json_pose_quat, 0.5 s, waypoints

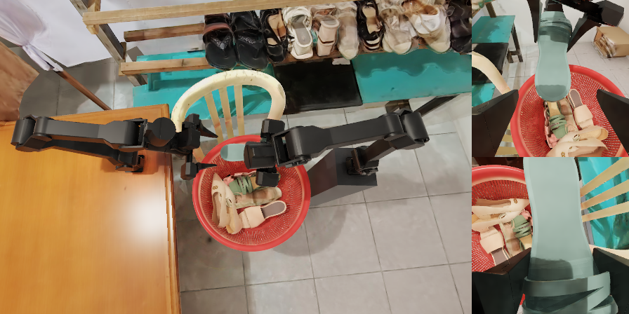R 2 -48 152, 29 29 -91, 96 -11 28, 61. L 1 97 175, 0 -87 -50, -100 -1 1, 86. Camera -229 16 921, 27 2 -96, 1 -100 -1
{"right": {"position": [0.002, -0.048, 0.152], "rotation": [0.005, -0.713, -0.669, -0.211], "gripper": 0.061}, "left": {"position": [0.001, 0.097, 0.175], "rotation": [0.356, 0.615, -0.609, 0.353], "gripper": 0.086}}

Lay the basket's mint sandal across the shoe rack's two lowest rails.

{"right": {"position": [0.003, -0.048, 0.152], "gripper": 0.021}, "left": {"position": [0.004, 0.032, 0.148], "rotation": [0.331, 0.610, -0.627, 0.355], "gripper": 0.076}}
